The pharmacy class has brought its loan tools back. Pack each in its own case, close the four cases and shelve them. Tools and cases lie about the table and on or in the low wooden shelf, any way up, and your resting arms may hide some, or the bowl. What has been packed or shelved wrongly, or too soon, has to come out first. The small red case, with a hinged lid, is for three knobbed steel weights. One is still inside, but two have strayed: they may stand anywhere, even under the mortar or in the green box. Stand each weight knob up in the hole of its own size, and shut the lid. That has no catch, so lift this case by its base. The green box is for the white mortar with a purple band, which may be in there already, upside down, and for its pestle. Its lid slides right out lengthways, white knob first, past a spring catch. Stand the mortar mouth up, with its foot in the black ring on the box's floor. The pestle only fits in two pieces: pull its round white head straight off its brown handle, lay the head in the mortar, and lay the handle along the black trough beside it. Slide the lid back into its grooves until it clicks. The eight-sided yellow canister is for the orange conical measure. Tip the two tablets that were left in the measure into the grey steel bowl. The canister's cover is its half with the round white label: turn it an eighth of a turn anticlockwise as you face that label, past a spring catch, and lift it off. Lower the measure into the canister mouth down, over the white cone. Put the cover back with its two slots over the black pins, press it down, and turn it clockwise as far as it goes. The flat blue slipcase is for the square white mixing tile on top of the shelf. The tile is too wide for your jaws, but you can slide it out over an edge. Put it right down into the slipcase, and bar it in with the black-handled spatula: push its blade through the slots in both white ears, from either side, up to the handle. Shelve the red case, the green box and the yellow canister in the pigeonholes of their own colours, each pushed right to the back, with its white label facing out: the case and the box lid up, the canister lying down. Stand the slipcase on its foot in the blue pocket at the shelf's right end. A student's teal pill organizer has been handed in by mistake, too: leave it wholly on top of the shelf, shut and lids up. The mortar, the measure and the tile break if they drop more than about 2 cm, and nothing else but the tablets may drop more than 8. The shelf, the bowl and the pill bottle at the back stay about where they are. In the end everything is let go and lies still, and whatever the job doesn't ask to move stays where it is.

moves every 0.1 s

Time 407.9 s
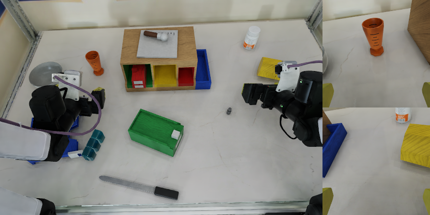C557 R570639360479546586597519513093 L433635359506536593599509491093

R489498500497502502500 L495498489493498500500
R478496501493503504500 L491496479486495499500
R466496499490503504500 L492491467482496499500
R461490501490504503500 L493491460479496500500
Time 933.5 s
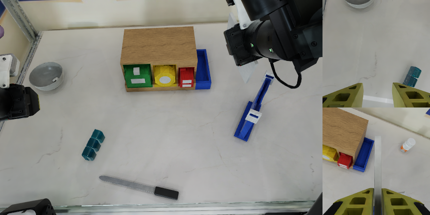C557 R539581345499566575595477521006 L417605322492587549599500516029

R544503483486524510495
R541505484487524510495
R539508484486525509495
R536510484486525508495
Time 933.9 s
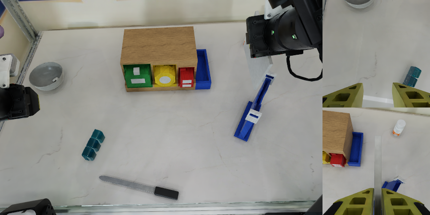C557 R548580343506572570600490501006 L417605322492587549599500516029

R534511485486526507495
R531514485486527507495
R530515485486527506495
R527515485486527506495
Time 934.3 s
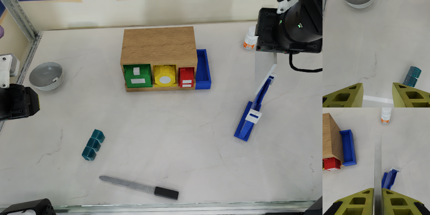C557 R553582343514578562598500478006 L417605322492587549599500516029

R526514484487527505495
R523513484487525504495
R522513484488523502495
R520513485489518501495
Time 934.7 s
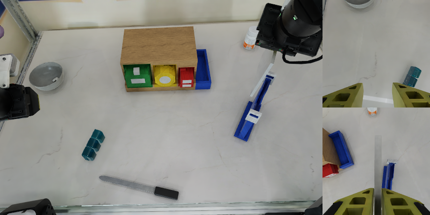C557 R556584343519582554592505460006 L417605322492587549599500516029

R519514485490514499495
R518512485491510498495
R517513485491507496495
R517516485490505495495
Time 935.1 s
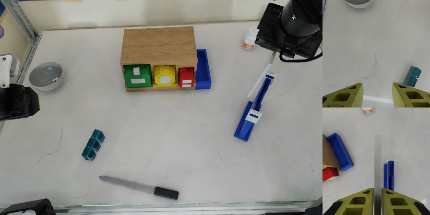C557 R557586343520583552587508452006 L417605322492587549599500516029

R517519484490504494495
R516517485491503495495
R515512486492503495495
R514506488494503496495
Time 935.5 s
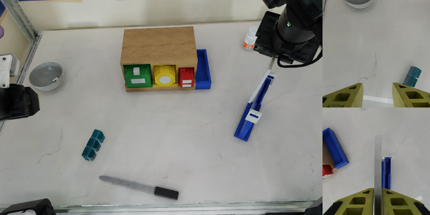C557 R557589342522585548588505452006 L417605322492587549599500516029

R514504489495503496495
R514504489495503497495
R514504489495503497495
R513504489495503497495
R511503488495502497495
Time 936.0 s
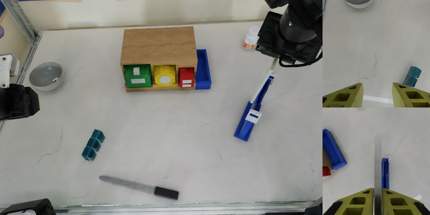C557 R559590342523585547587504450006 L417605322492587549599500516029

R508502489495501497495
R506501491497501498495
R504500495
R503499497
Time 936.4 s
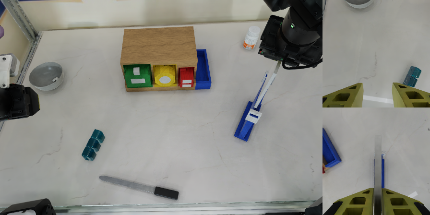C557 R560590339525586544586501449006 L417605322492587549599500516029

R501499499
hold
hold
hold
R502502501
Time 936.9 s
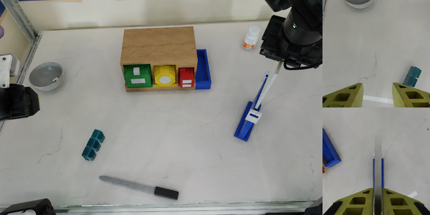C557 R560590339525586544586501449006 L417605322492587549599500516029

R503504500
R503503500
R501499502
R499497504
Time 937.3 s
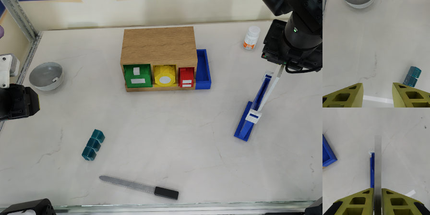C557 R562592338526587542586499448006 L417605322492587549599500516029

R498498504
R498498504
R498498504
R498498504
R498498504
R498498504
R499498503
R499498502
hold
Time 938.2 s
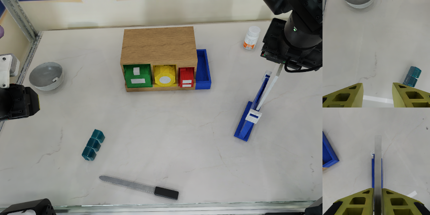C557 R561591339526586544586500449006 L417605322492587549599500516029

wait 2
R500502501
R499505502500499500495
R499506502
R499509501498499500495
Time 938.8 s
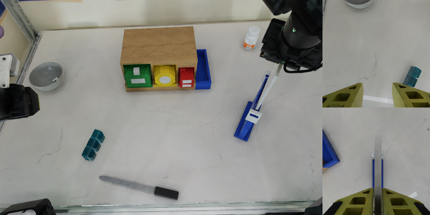C557 R561592339525586544586501449006 L417605322492587549599500516029

R499510500
R498510500
R498512500
R498512500498499501495
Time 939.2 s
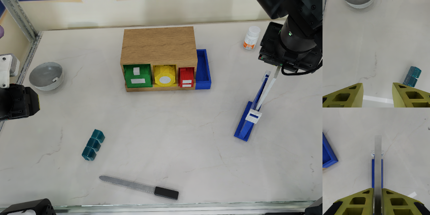C557 R561594340526586544586500450006 L417605322492587549599500516029

R498511499
R498507499
R497504499
R497504499
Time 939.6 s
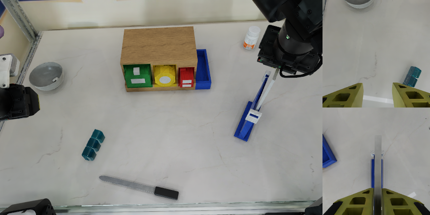C557 R561596340526586543587499450006 L417605322492587549599500516029

R498504498
R498504498
R498503498
R498502498
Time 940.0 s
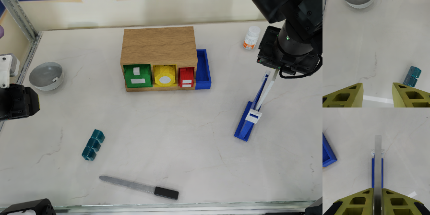C557 R561596340525587543587500450006 L417605322492587549599500516029

R499502499
hold
hold
hold
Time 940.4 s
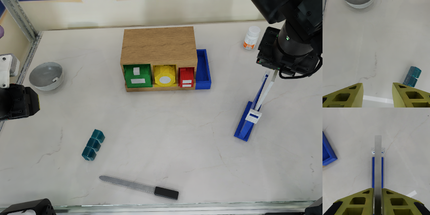C557 R561597339524587542587500450006 L417605322492587549599500516029

hold
R500502500
R501505499
R501507499
R500508500
R499508500
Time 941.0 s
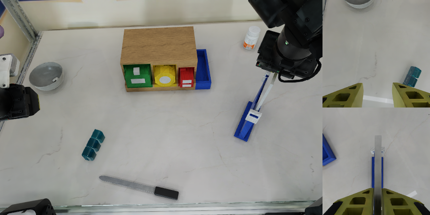C557 R561599339525587542587500450006 L417605322492587549599500516029

R499509500
R499508500
R499507500
R499507500
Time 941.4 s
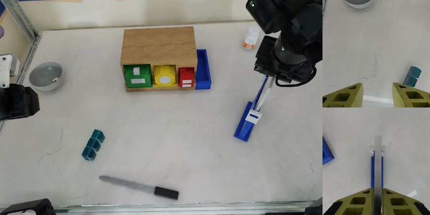C557 R561602339525587542587500450006 L417605322492587549599500516029

R499506500
R499507500
R499507500
R499507500
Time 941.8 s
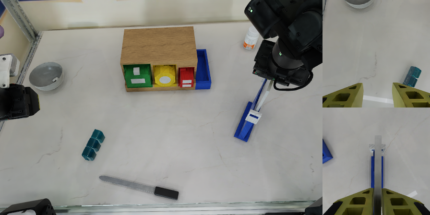C557 R561604339525587542587500450006 L417605322492587549599500516029

R499507501
R499508501
R499507501
R500507501
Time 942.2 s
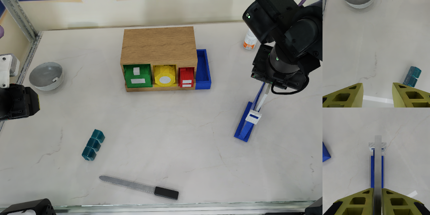C557 R561607339525587542587499450006 L417605322492587549599500516029

R500506501
R500506501
R499506501
R499507501
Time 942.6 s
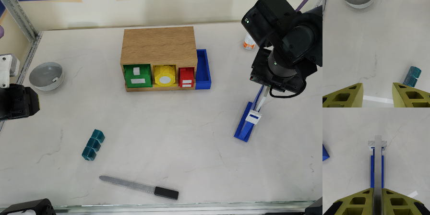C557 R561609339525587542587499450006 L417605322492587549599500516029

R500506501
R500507501
R500507501
R500506501
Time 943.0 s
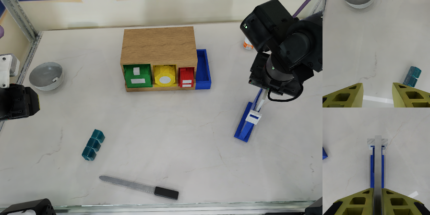C557 R561612339525587542587500450006 L417605322492587549599500516029

R499506501
R499507501
R500507501
R500507501
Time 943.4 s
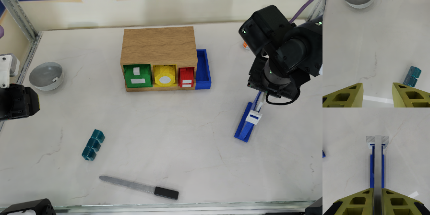C557 R561615339525587542587499450006 L417605322492587549599500516029

R500507502
R499506502
R499506502
R499507502
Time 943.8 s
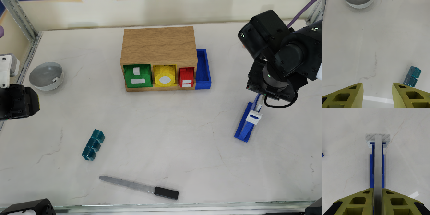C557 R561617339525587542587499450006 L417605322492587549599500516029

R500507502
R500507502
R499507502
R500507502
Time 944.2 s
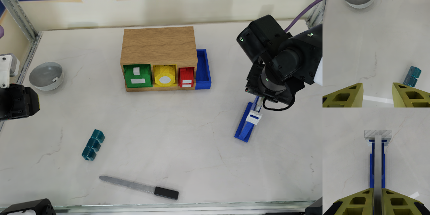C557 R561619339524587542587500450006 L417605322492587549599500516029

R500508502
R500508501
R500508501
R500508501
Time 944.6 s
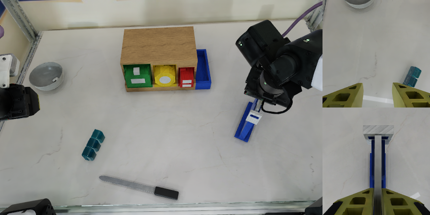C557 R561622339524587542587500450006 L417605322492587549599500516029

R500508501
R500508501
R500508501
R500509501
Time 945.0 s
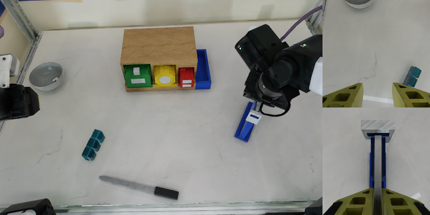C557 R561624339524587543587500450006 L417605322492587549599500516029

R500509501
R500509501
R500510501
R500510501
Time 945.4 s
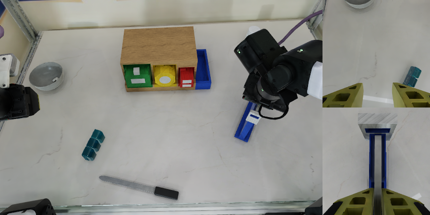C557 R561626339524587543587500450006 L417605322492587549599500516029

R500507501
R500505501
R500503501
R500503501
R500503501
R500503501
R500504501
R500503501
R500503501
R500503501
R500503501
R500503501
R500503501
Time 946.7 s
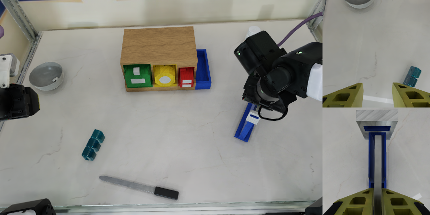C557 R561627339524587543587501450006 L417605322492587549599500516029

R500503501499500499516
R500503501499500499516
R500503500499500499513
R502501497
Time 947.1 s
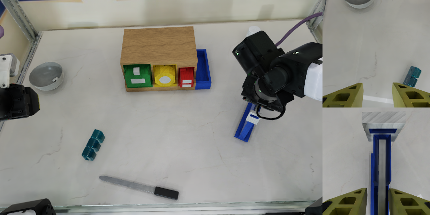C557 R561628340524587544587501450021 L417605322492587549599500516029

R502501496
R502501496
R500486491500501498500
R497471486502502498500
R494460480500499498500
R490451477499496499500
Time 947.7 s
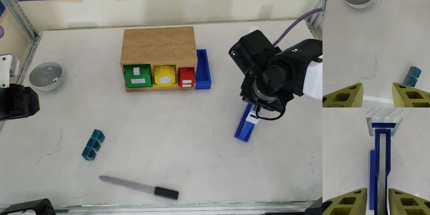C557 R559624338525587543588498452021 L417605322492587549599500516029

R490458478496490499500
R492471479492484497500
R488480478489479496500
R481482477488474496500
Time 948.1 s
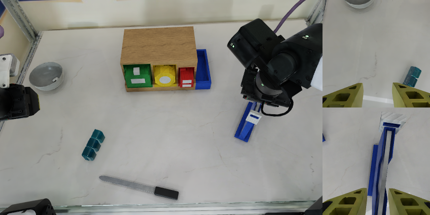C557 R556617334522588541593493464021 L417605322492587549599500516029

R471482476488473498509
R466483474488473498509
R462487471488474497505
R460489468487475497500
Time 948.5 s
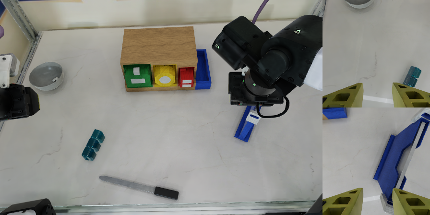C557 R545614330515591538599488490029 L417605322492587549599500516029

R473491474490482498500
R474491474490483498500
R472491472491483498500
R470491474492484498500
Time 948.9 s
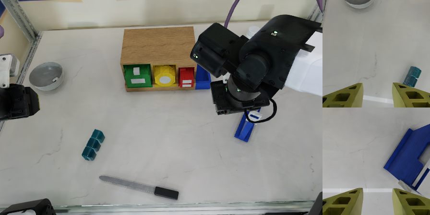C557 R536613325511593534599486506029 L417605322492587549599500516029

R467492472491483499500
R468493471491483498500
R469493472491484498500
R467494470491483498500
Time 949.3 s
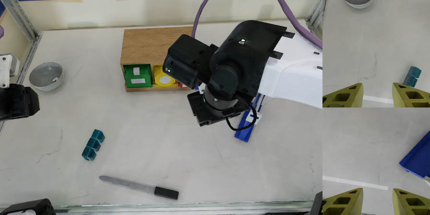C557 R523614319507595530595485525029 L417605322492587549599500516029

R467495470491482498500
R469495470491483498500
R468496469491482497500
R467497469491482497500
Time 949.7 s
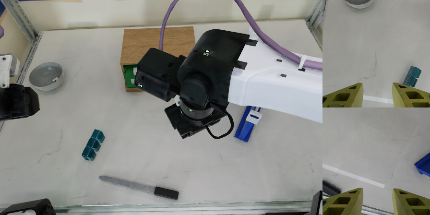C557 R513615314505596527590485540029 L417605322492587549599500516029

R469497470491483497500
R469499469491482497500
R469500468490481497500
R473500470491482497500
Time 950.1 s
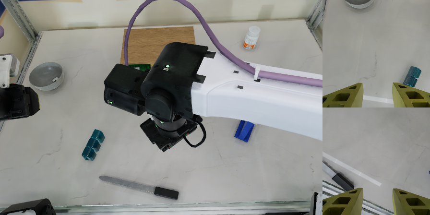C557 R499618308502598522580485558029 L417605322492587549599500516029

R472502469491481496500
R471503468490480496500
R475502471491482496500
R476506470490480496500
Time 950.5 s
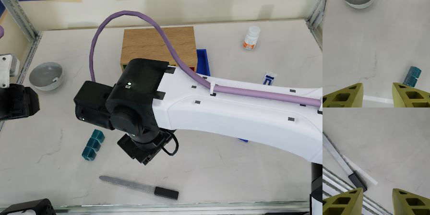C557 R488621302501599517568487572029 L417605322492587549599500516029

R477508470490478496500
R482505474491482496500
R482509473491480496500
R481512472490478496500
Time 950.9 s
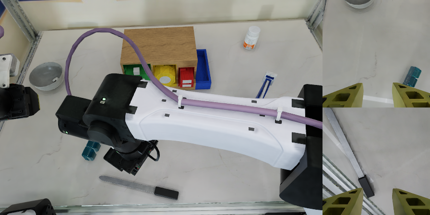C557 R481626299501599513556489582029 L417605322492587549599500516029

R481518473489475496500
R484521474489474496500
R491514478490480497500
R491511482492484499500
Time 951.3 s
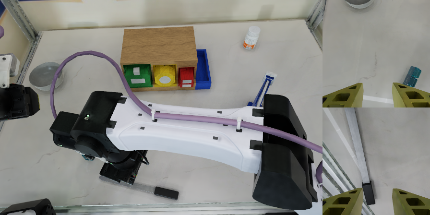C557 R477635295505600506536493593029 L417605322492587549599500516029

R489508484493487501500
R488509485493489502500
R490507485494492502500
R493506486495494502500
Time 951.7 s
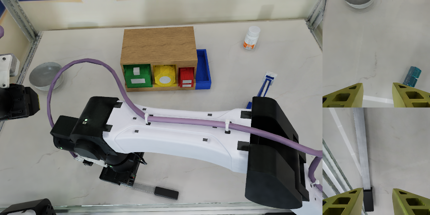C557 R475638294504600503528495596029 L417605322492587549599500516029

R495506486495496501500
R498508486495498500500
R498506486495498500500
R500507486496498500500
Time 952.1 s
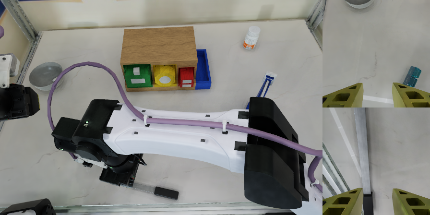C557 R474641294503600503527496596029 L417605322492587549599500516029

R500508486496499499500
R501508486496499499500
R499503486496499500500
R499502486496499500500
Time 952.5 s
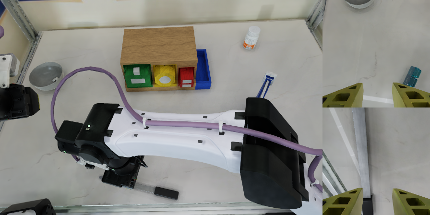C557 R475643294504600503527496596029 L417605322492587549599500516029

R499499486496499500500
R499499486496499500500
R500499486496499499500
R500499486496499499500
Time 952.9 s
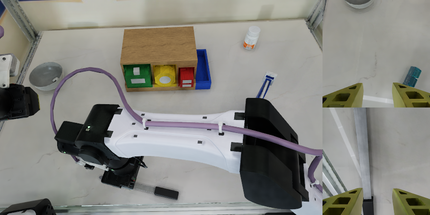C557 R474643294503600503526496596029 L417605322492587549599500516029

R500499487496499499500
R502498491497499499500
R503498496
R503499499
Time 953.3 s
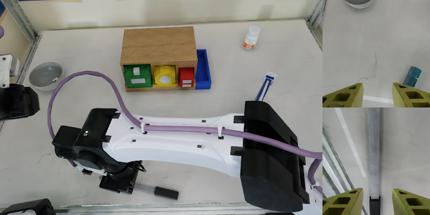C557 R473643290503600500525499597029 L417605322492587549599500516029

R504498500
R503498500
R502499501
hold
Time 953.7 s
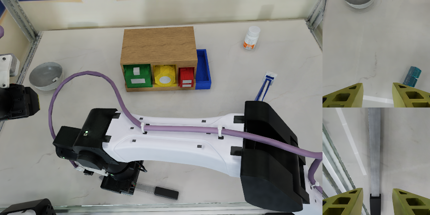C557 R474643290504600499525499597029 L417605322492587549599500516029

R499499501
R499499501
R499499502
R499499502
R499499501
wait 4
R499507501501501501500
R498514502501501502500
R499521501
R499525501
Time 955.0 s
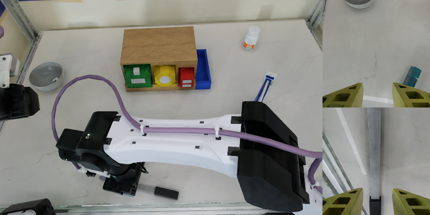C557 R475645290505600499525499597029 L417605322492587549599500516029

R496519501502500503500
R494516502502500503500
R494515501501500503500
R496517500
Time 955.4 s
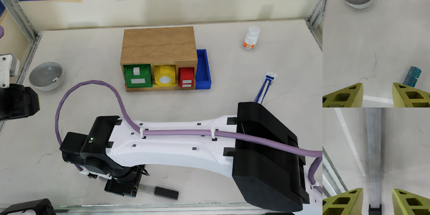C557 R475649290504600499525499597029 L417605322492587549599500516029

R498516500
R499516500
R499516500
R499517500
